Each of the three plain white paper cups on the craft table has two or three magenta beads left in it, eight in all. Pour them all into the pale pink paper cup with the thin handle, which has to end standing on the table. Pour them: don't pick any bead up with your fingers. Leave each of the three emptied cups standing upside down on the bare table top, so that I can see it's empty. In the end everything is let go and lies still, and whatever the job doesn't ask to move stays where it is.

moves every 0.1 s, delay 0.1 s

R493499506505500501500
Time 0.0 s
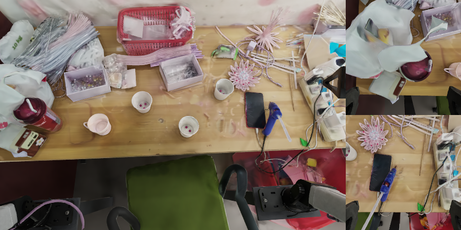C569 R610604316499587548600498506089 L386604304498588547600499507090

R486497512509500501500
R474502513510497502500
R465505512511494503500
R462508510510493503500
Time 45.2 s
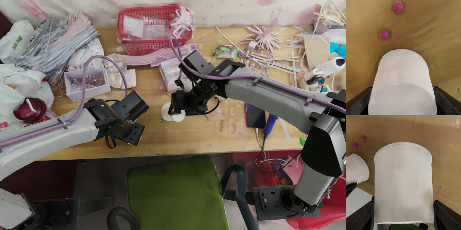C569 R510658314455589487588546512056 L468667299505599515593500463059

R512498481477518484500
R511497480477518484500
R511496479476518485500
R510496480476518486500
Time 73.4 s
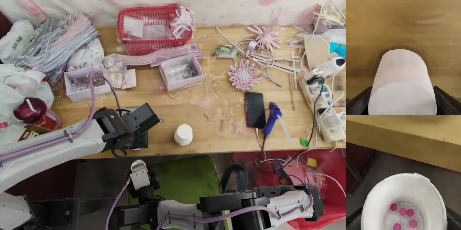C569 R474690271468549581593498538056 L472664294500598518600499505058

R513460489 L496513514497501502500
R515469497 L498513506497502502500
R519473500501501496500 L500512503498502502500
R522477501501500494500 L500512502498502501500
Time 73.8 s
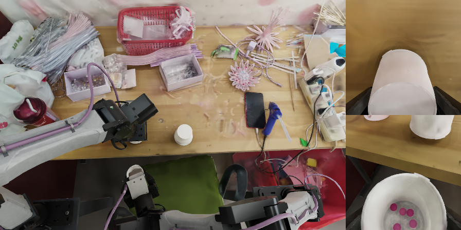C569 R474675267465548580592503538056 L470665299499598518600500506058

R523481500500500492500 L500512502498501501500
R520474497498498495500 L500511501497501502514
R516470494495497497500 L499511501497501502506
R514479494495496497500 L499511501497501502500
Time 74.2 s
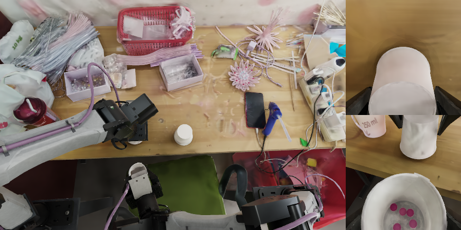C569 R478664267466549580593502538056 L470665299499598518600500506065

R518482494490494498500 L499508501498501501522
R525486495486492497500 L498504500498501501526
R523495496488492495500 L499501499498500500515
R523491497486491497500 L498494497
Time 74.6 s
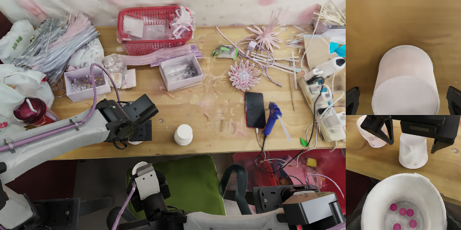C569 R483653266461553575591509541056 L470667299497599516600502505089

R526492501484491497500 L496488496498500501500
R527500502485491495500 L496486495
R528492501482490497500 L500472500503499499500
R529489498480488497500 L504459505508499497500
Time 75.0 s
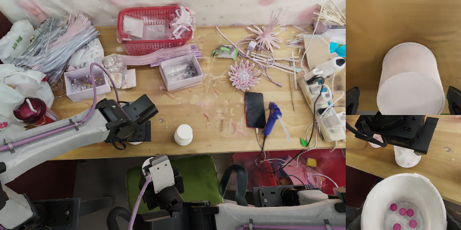C569 R491644268456561566589518543056 L469667298496599515600504505089

R534486497477486498500 L504450504515499496500
R534481496476485499500 L502448502520498496500
R526483498475483500500 L498454493523499498500
R519488500475481500500 L492463488524499500500
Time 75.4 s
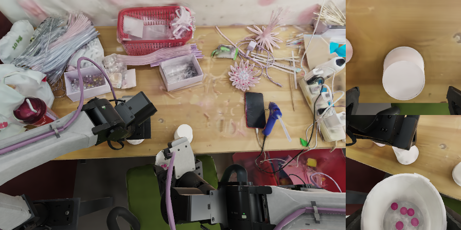C569 R500632271447569550584533544056 L470654299499596528600499505089

R508499510475481498500 L489471487524499501500
R499503516476482498500 L490471491525499500500
R492503511480484500500 L493474497522498499500
R487501511482485502500 L495474499521498498500
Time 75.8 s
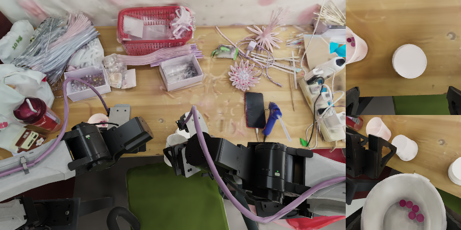C569 R506626281442575531580545541056 L467647292498588547600501501089

R486502514482486502500 L496475499521498497500
R484500519482487503500 L496476496521498498500
R480497524482490505500 L497474495521499497500
R476497522483490507500 L498473496522499497500
